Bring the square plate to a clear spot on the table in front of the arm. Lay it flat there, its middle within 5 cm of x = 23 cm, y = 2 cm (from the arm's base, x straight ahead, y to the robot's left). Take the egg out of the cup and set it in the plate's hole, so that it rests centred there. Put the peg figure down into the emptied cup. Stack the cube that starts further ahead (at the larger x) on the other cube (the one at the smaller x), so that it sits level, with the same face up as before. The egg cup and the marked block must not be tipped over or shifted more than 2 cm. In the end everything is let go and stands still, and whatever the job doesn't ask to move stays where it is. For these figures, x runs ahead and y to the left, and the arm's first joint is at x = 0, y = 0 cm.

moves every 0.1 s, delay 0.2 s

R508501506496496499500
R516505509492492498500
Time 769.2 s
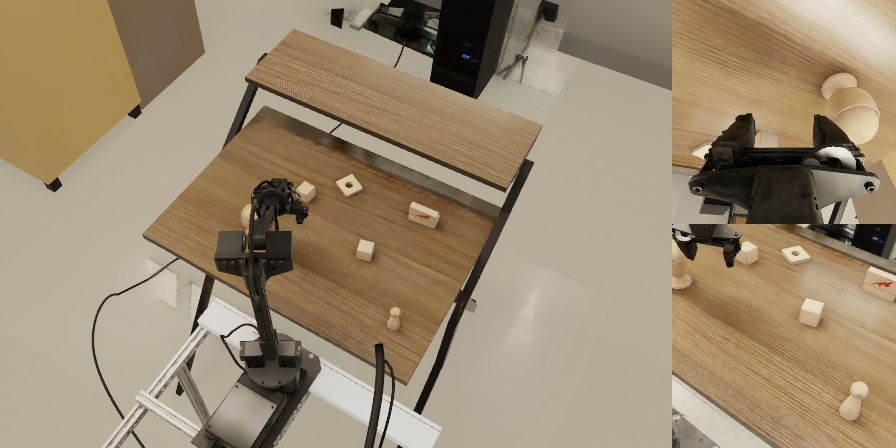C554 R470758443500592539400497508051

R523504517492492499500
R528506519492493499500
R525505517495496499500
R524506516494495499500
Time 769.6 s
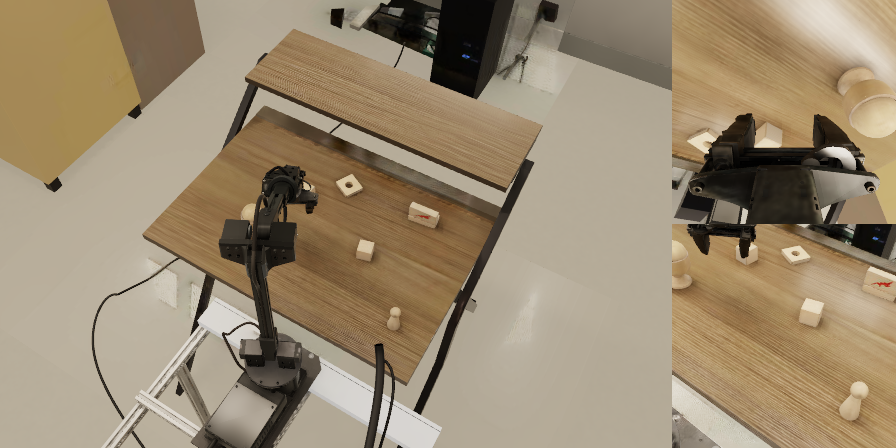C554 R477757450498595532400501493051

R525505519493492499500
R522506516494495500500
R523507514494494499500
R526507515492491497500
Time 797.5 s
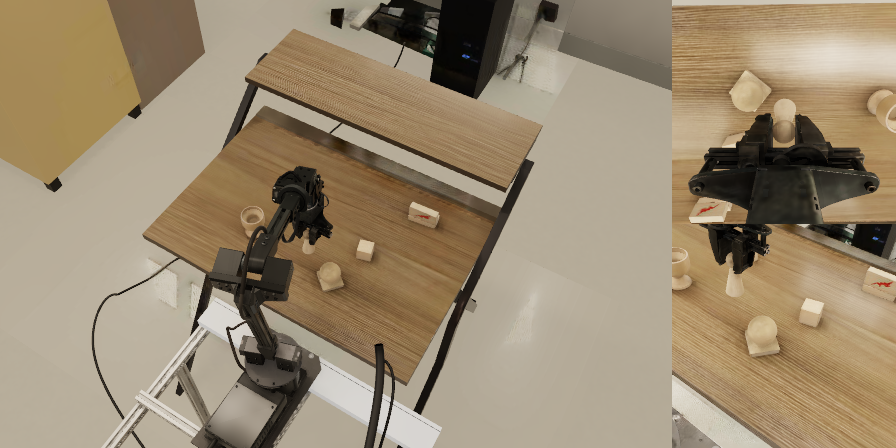C554 R482747422499600500414499552019

R470500520
R469501520
R468501521498500500490
R473501517
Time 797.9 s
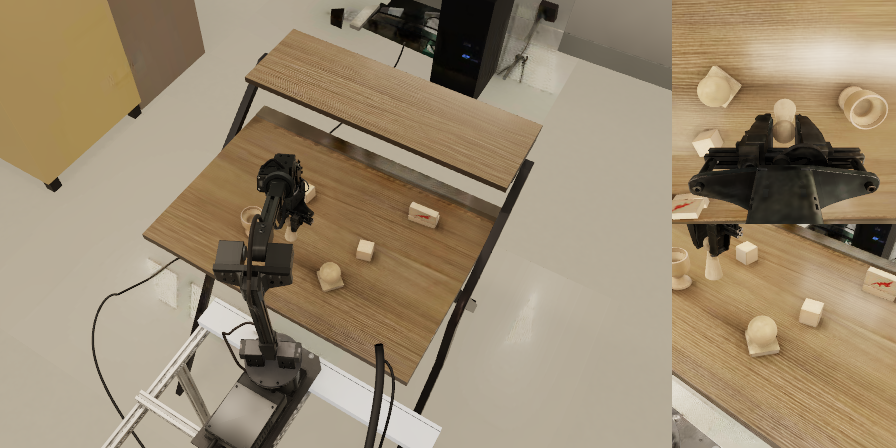C554 R473746430499600501415499552019

R474502517
R471502519
R478503513
R479505511
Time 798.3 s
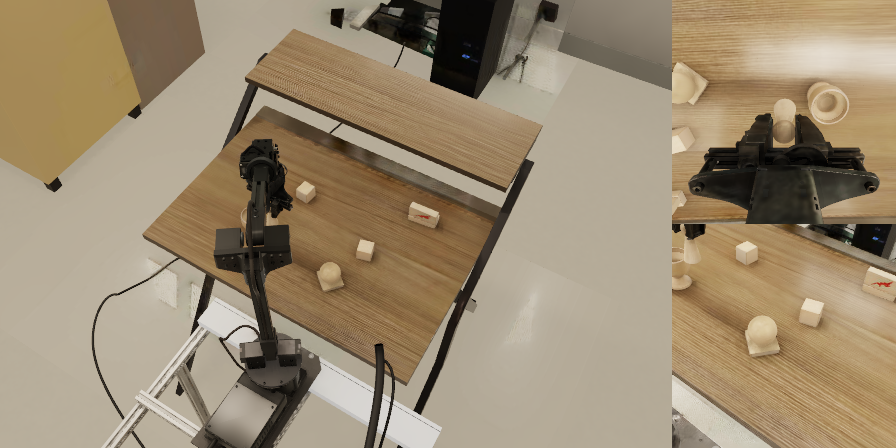C554 R463745438499600500415499553019

R477506515
R479512515500499500490
R483516512502498500490
R492519503500500500490
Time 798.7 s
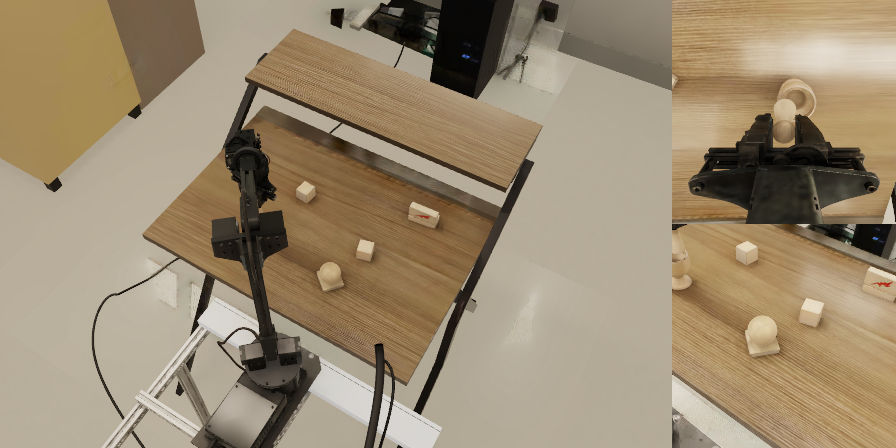C554 R455747444499600500415499552019

R497518497
R498516495498500500490
R498513495
R498512497
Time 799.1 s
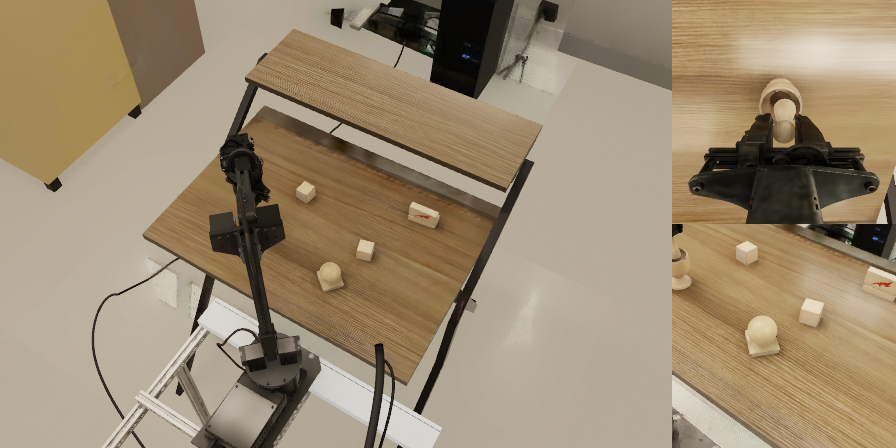C554 R453752446499600502414498552019

R497510498
R497510499
R497508499
R499502501
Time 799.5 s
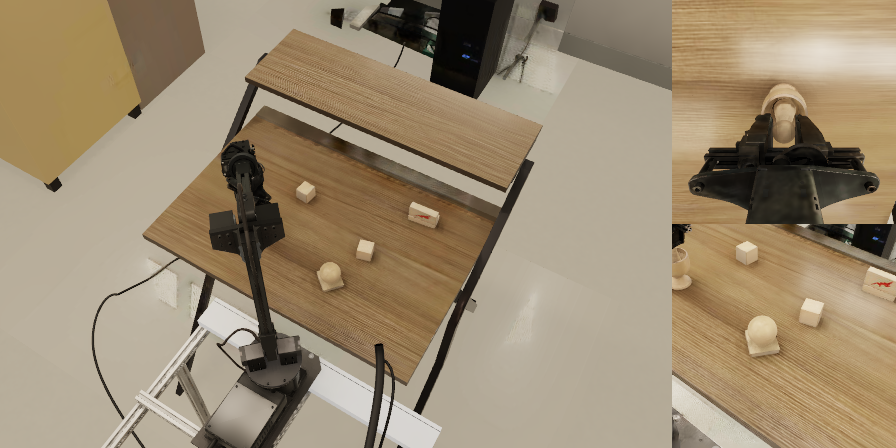C554 R453756445499600501415499552019

R501497503
R501498502
hold
R499501499
R499501499
R499501500
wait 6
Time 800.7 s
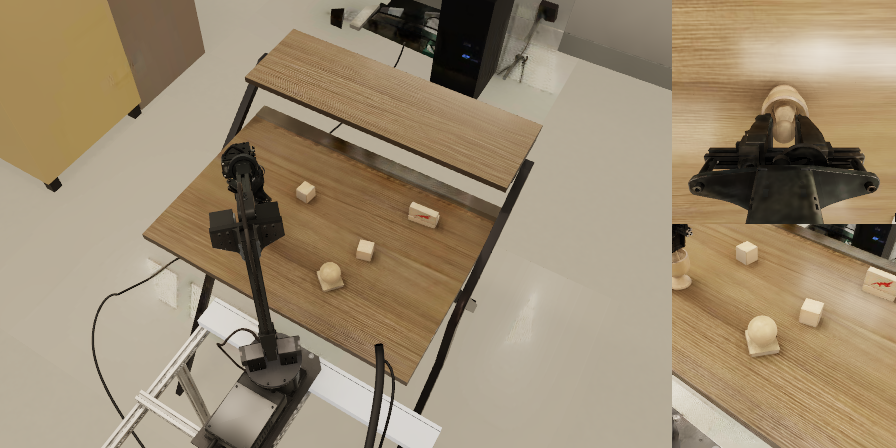C554 R453757445499600501415499552019

hold
R499494500501500500515
R500489499502500500515
R500485500502500500510
R500483500
R507486505500502500514
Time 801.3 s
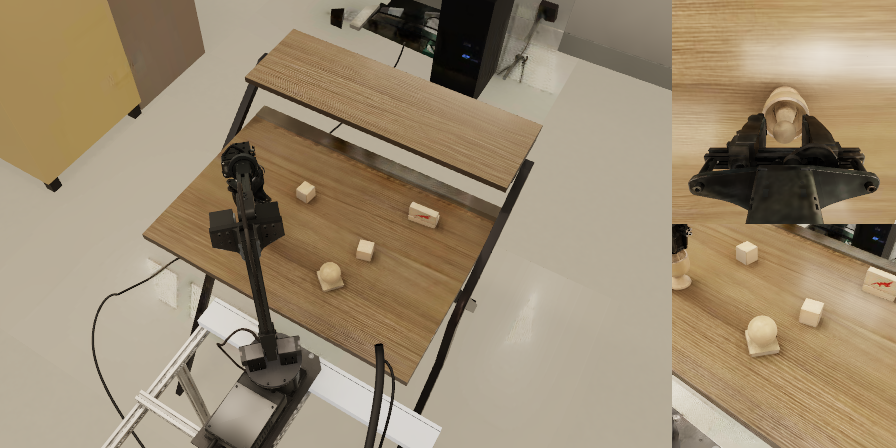C554 R453757445499600499415500552031

R514492508498505499514
R523497515499504499507
R530499522500501498500
R524502515
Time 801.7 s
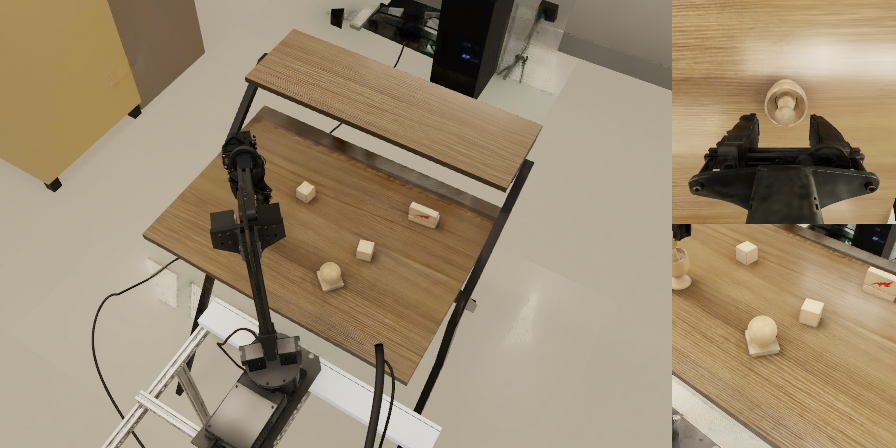C554 R456750448499600499416500554045

R523505516500503499500
R527506520500503499500
R524506516500503499500
R525508516500504499500
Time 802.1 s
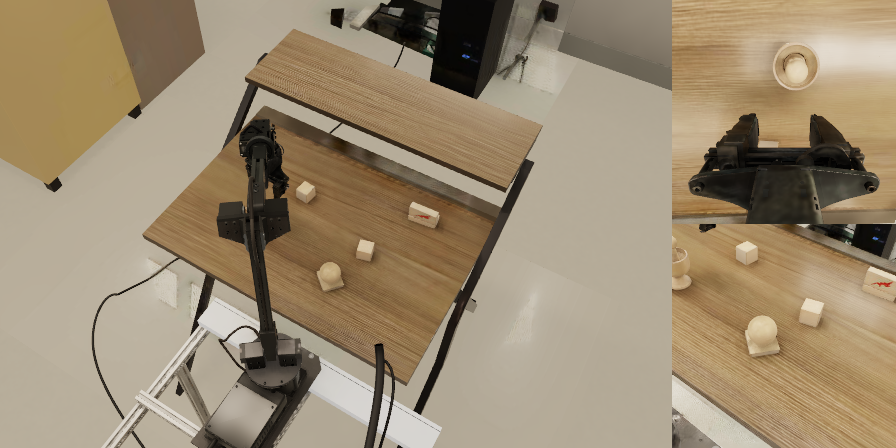C554 R463751455499600499417500555045

R527508520500504499500
R528512520499505499500
R527515517499505499500
R521517515501503499500
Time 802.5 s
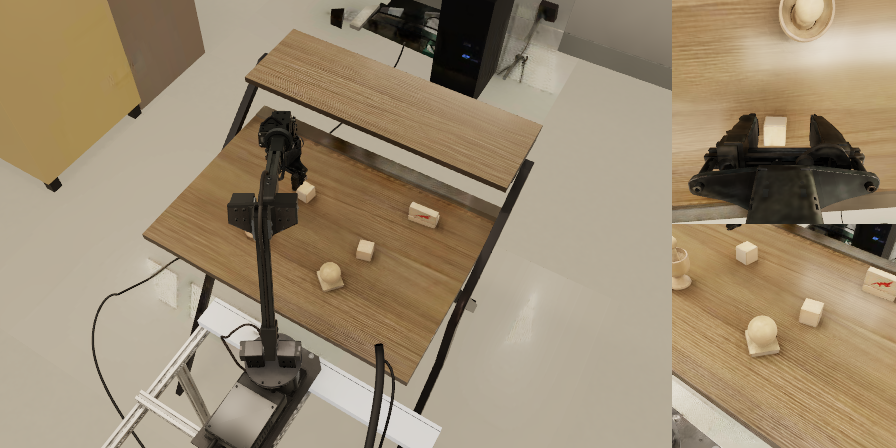C554 R472754463499600500420499560045

R516517514503501498500
R510510508
R507510501
R506513498499500499500
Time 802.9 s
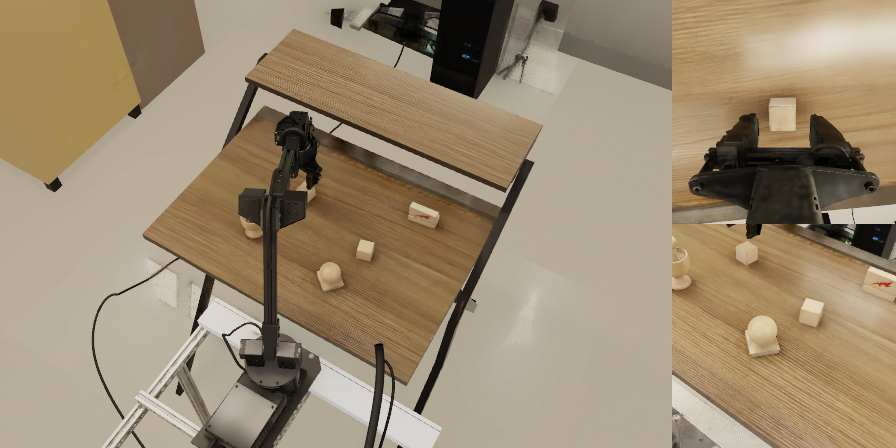C554 R478760468499600499422500563045

R506514497
R506510498
R505508499
R505508500
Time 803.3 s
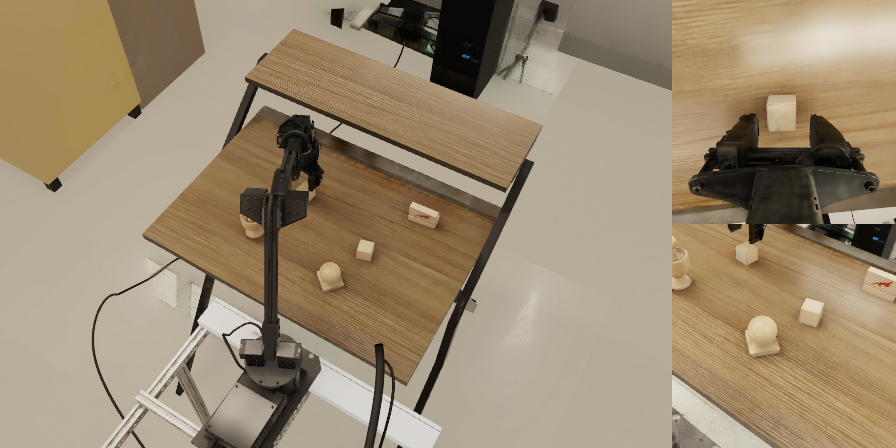C554 R479763469499600500422499563045

R504509499
R504507499
R502500501
R501495503501500500500
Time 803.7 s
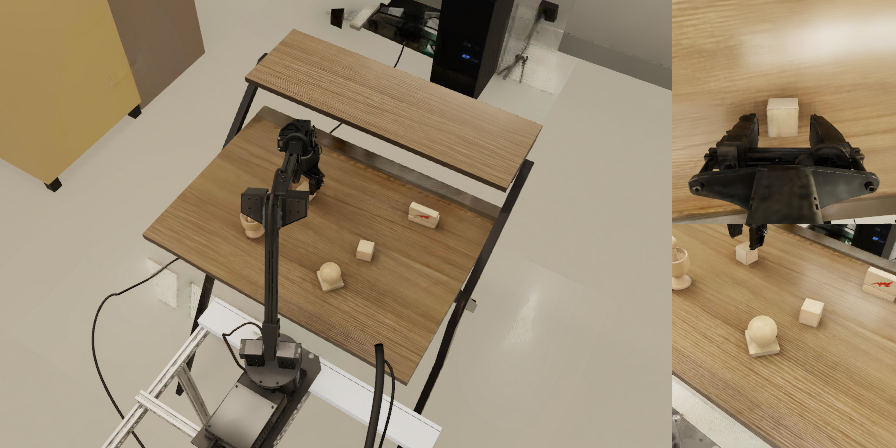C554 R479766469499600500422499563045

R501496502
R502499501
R502500500
R502500500
R502500500
R502500500
R502500500
R502500500
R502500500
R502499500
R502500500
hold
R502499500
R502500500
R502499500
R502499500
R502499500
R502499501
R502499500
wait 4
R497507499499499499500
R494513498499497499500
R494511498499497499500
R496511499
R498512499
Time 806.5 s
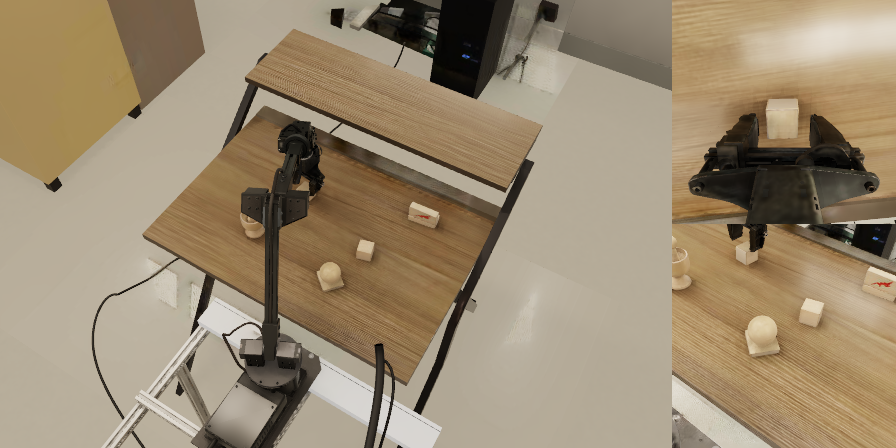C554 R479767469499600501422499562045

R497509499
R497509499
R497509500
R497510500
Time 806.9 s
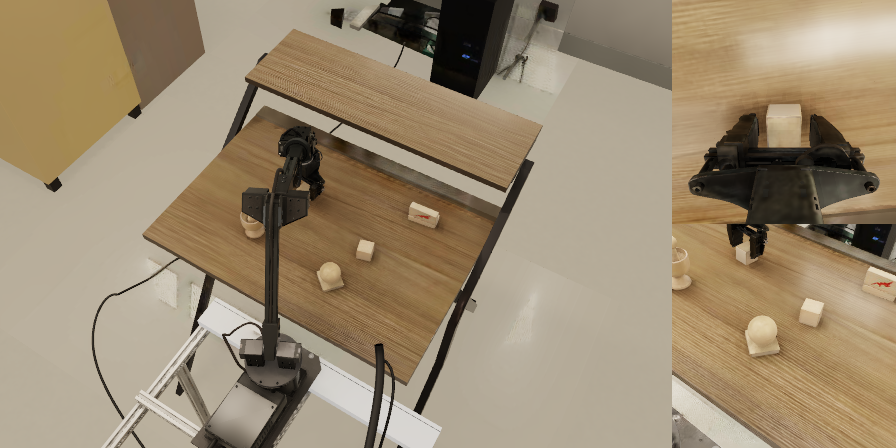C554 R479770469500600501422499562045

R499503501500500500475
R500497502501501500475
R500497502501500500486
R500499500500500500491
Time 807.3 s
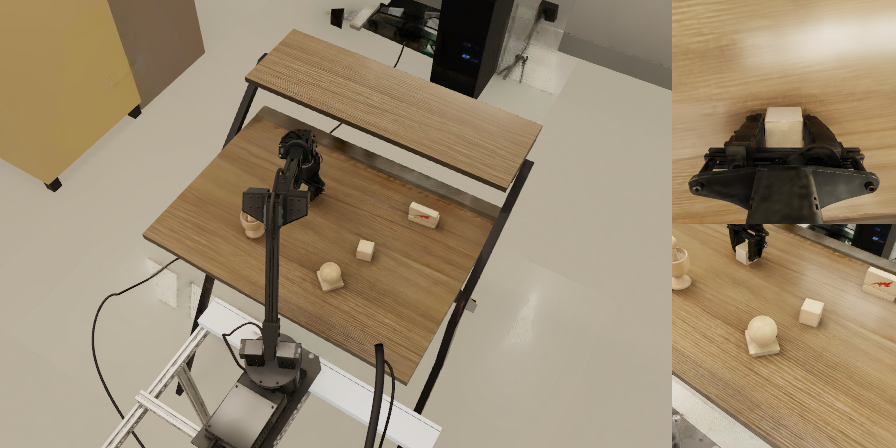C554 R479772469500600500422499562032

R499500500500500500491
R498500500500500500491
R498500500
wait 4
R499485502501500500490
R499471503502500500490
R499470502
R499472502
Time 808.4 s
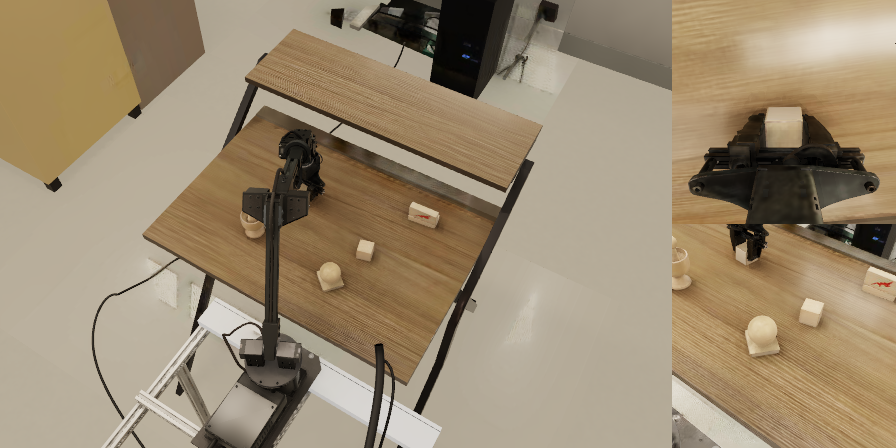C554 R479771468500600499422500562030

R500486501
R501497501
hold
hold
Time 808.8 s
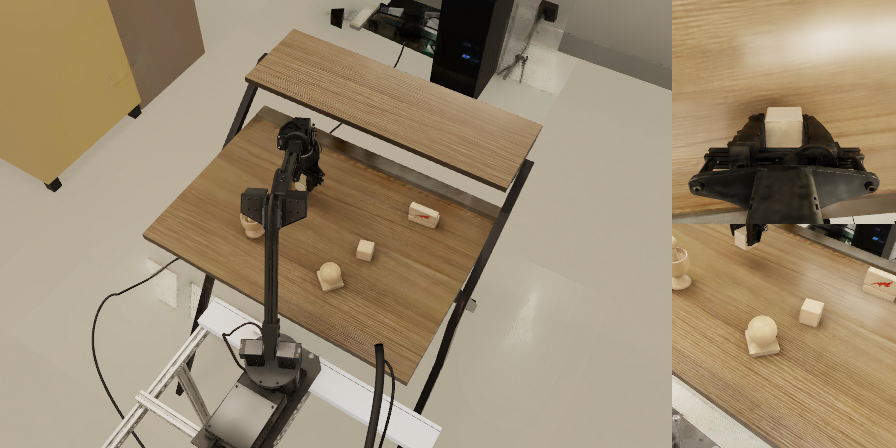C554 R479764468499600500422500562030

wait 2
R509499490501496500490
R519497480500493500490
R523493473500494500490
R528492472501496500490
R527492472501496500490
